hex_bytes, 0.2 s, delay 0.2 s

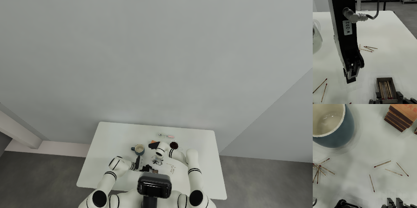R 46 1277 362, -4 100 2, 95 4 30, 10. L 2 1303 295, 78 62 -6, -7 -1 -100, 31. Camera 1319, 2 79 62, 100 -3 0

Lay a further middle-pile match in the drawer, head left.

8858AF80B80F81C311D2880080080080080080084D
